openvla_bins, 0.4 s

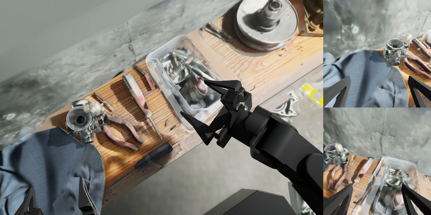R 71 -16 594, -75 -47 46, 60 -78 18, 78. L -197 154 563, -21 -76 61, 97 -22 5, 92. Camera 691, 0 -24 -97

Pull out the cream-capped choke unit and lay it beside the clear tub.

84 135 126 127 119 92 145 129 106 134 120 135 160 214
